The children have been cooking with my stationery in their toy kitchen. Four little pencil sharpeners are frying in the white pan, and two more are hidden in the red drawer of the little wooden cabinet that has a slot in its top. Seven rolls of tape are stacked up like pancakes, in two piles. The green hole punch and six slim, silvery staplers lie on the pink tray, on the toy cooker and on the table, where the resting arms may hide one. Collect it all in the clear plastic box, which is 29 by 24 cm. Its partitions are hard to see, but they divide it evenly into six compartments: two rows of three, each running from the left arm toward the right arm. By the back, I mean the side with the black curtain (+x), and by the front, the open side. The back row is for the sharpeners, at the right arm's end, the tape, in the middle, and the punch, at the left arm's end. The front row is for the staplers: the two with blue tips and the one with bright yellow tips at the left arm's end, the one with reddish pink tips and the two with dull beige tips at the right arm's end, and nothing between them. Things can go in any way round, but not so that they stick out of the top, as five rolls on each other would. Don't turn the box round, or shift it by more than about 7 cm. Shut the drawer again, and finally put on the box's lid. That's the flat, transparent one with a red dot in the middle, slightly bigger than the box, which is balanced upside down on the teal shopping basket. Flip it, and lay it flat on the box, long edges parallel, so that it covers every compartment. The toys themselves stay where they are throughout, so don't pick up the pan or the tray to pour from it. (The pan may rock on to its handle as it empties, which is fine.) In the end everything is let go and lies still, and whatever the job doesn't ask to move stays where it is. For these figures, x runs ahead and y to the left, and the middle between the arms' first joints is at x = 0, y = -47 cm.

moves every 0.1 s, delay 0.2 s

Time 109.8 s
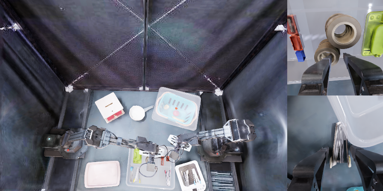C563 R564810308500600501412500548033 L518802294499600502400499507021

R500500500500500500473 L495446509502496497500
R503494501500500500473 L481453523505491497505
R507489502 L467466537508487498505
R510484502 L454482548510484500507
R509482503 L450488556511483500505
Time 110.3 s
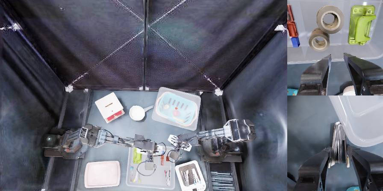C563 R565809308501600501412500547028 L512790298495600506400495500024

R505474502 L448491558512482500507
R502466501 L447492556512482501505
R497454498 L446494555512483501506
R493446495500499502490 L446495555512483501500
R485458479500495502490 L448496553512483502506
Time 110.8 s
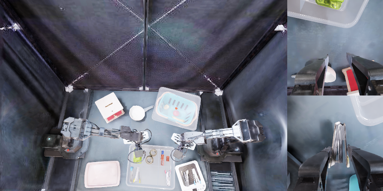C563 R569799309502600501412501547028 L489788320488597522404494474035

R478473463499491502490 L450497550512484502505
R470489446499486502490 L458497542510487501505
R466499437500484501490 L466498536508489501500
R464503432500484501490 L476498526505492501500
R463504431499484502490 L483499519504494500500
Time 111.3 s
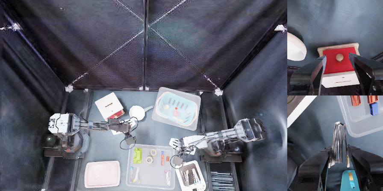C563 R562788296502600501407501538028 L467787339479592534412498452043

R464504434499485502490 L491498512503497500500
R466503437499485502490 L496499507
R471501447499488502490 L498499505
R476499455499490502490 L498499504
R482497468499493502490 L499499504
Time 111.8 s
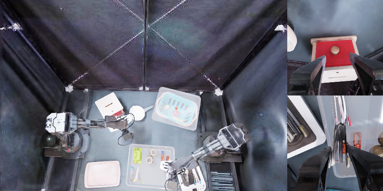C563 R549792269502600501401502515028 L462786344476590536415499447044

R487496476499495502490 L499499504
R492495485499497502490 L499499503
R494493491499498502490 L499499502
R496493494499498502490
R496492494498499502490
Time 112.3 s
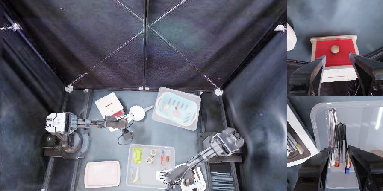C563 R544793259502600502400502508028 L462786345476590537415499447044

R496493494498499502490
R496493494498499502490
R497494495
R499495497
R499497498
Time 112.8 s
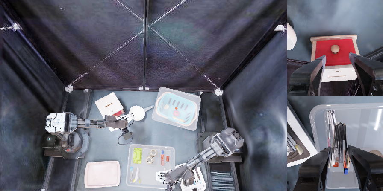C563 R543793259501600501400501507028 L462786345476590537416499447044

R499497499
R499497499
R500497499
R500497500
hold
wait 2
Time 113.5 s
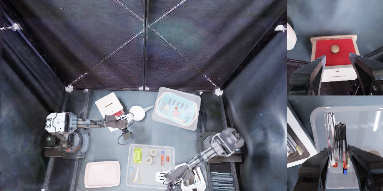C563 R543792258500600500400500507028 L462786345476590537415499447044

hold
R502508499500500492490 L496507508
R504515498500499485490 L492513516
R504525500500500487490 L490517521
R503531504501501492490 L490519522
R503529504501502496490 L492520517499500500500
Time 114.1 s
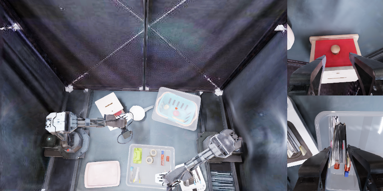C563 R544793256509600499400509504028 L460788348476590537416500446044

R505528505501501497490 L493521513
R505523506501501497490 L494520509
R505521507502501497490 L495518506
R505515507502501497490 L497515504
R505512507502501498490 L497513503
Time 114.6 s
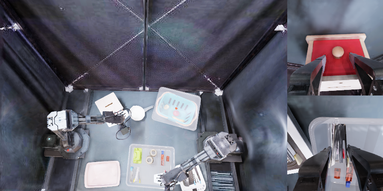C563 R544801256512599498401512505028 L457795355477590536416501445044

R504510506 L498509502
R504508506 L498506501
R504508506501501497514 L499505500
R504508506501501497506 L499504500
R503507505 L498504500
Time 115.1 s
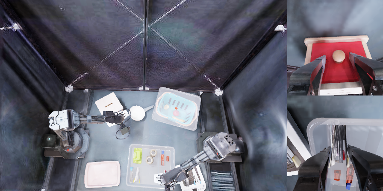C563 R544803256512599499401512505028 L456798356477590536416501446044

R502505504 L498504500
R501502502 L499503499
L500502499
hold
hold
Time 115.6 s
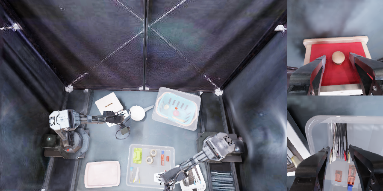C563 R545804257513599499401513505034 L456799356477590536416500446044

hold
R499488500 L500500500500500500460
R497476500 L500500500500500500460
R492458499 L500500500500500500470
R488443498499500503500 L501500500500500500477
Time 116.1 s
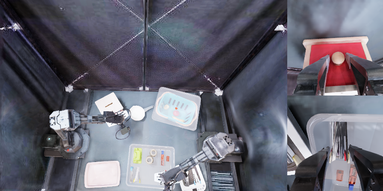C563 R546804258516599500401516506034 L456799356476590536416499446027

R498447497499499505500 L507500491500500500477
R509457496499498506500 L512500482500500500477
R530478495498495508500 L520500471
R548494493498492509500 L525500464
R554503491498490510505 L525500462
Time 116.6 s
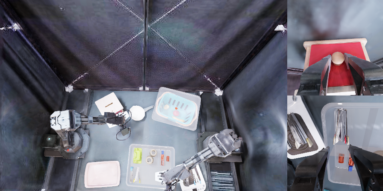C563 R547788259514599501401514505034 L458799353476590536416499446024

R554506492499490509505 L525500464
R545507494499492507505 L523499469
R536507496499494506500 L520500472
R523506497499496505500 L515500479
R515506497499497504500 L512499484
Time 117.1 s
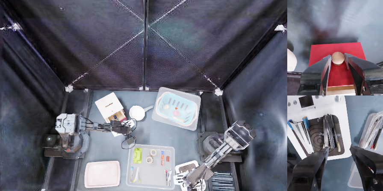C563 R569790257504600501400504492039 L466799339475590537416499445024

R507503497 L509499490
R503500497 L506499493
R500498497 L505499495
R500498497 L505499496
R500498497 L505499496499501499515
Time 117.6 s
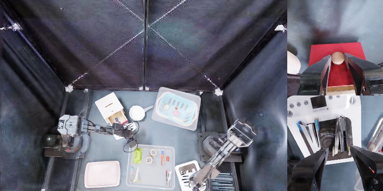C563 R574792257501600501401501489039 L469799335475590537416499445024

R500498497 L505499496499501499515
R500499497 L504499497500501499512
L503498499
L501498500
hold
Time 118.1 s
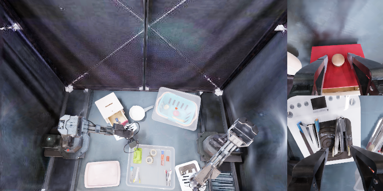C563 R574792256500600500401500489039 L470800334476590536416499446037

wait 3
L502487497
L504474494
L506459490499500499500
L507450489497500498500
L497455504490500493500
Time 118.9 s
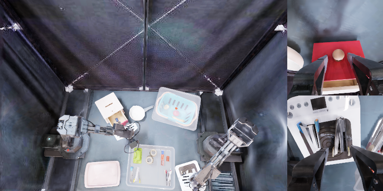C563 R574792256500600500401500489039 L471795334475590537416499446037

L487465519483500488500
L476480538479498485494
L468493547478496486494
L470503542483496489500
L474508532487496492500
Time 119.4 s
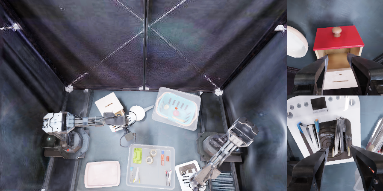C563 R574792256500600500401500489039 L468779340489598518414499448034

L482509519491498495500
L487507512494499497500
L493505505496499498500
L495504501
L497504499
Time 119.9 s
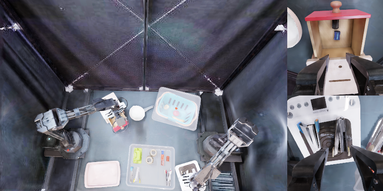C563 R574792256500600500401500489039 L459781352499600503416500446032

L497503499
L497503499
L497503499
L497502499
hold
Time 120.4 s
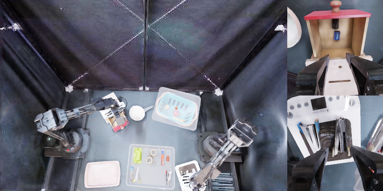C563 R574792256500600500401500489039 L459781352499600501416500446032

hold
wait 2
L504503494508500505500
L508504488516500510500
L508517486515502510500
L505529491510503508500
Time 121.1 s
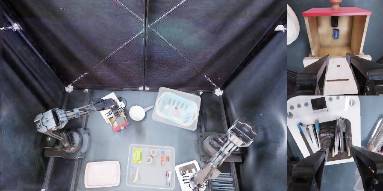C563 R574792256500600500401500489039 L458782352496600506418500443032

L499539503505501505500
L497542507503501503500
L497540506
L496535506
L496528506
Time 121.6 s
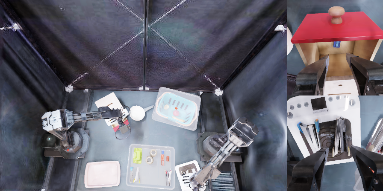C563 R574792256499600500401500489039 L460794350489598518416500446032

L496524504
L496519503
L497515502
L498510502
L498506501
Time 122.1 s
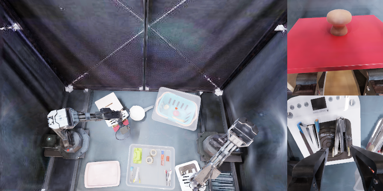C563 R574792256499600500401500489039 L459804352489598518416500446032

L498505500
L498504500
L498504501
L498503501
L499502500500500501468
L499502500500500500468
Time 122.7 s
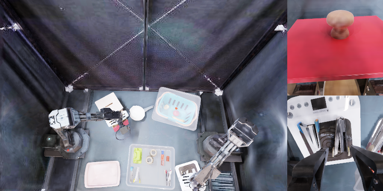C563 R574792256499600500401500489039 L459806352488598518416500446032

L499501500500500500482
L500501500500500500483
L500501499500500500483
hold
L501486497
L503472495
L508452491
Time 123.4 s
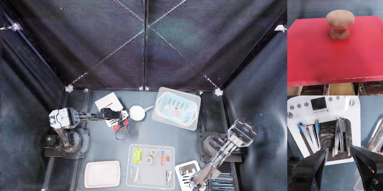C563 R574792256499600500401500489039 L458806352488598518416500446018

L514437490
L518433485500502497490
L519434483500503497490
L532454473499507495490
L545473464498510493490
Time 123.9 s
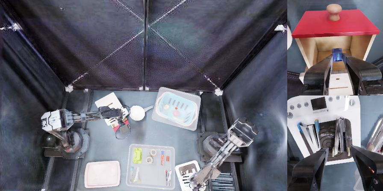C563 R574792256499600500401500489039 L460787349485597518417498444017

L557490454498514492490
L562500449497515492490
L565505448497515491490
L566505447497515491490
L566505447497515491490
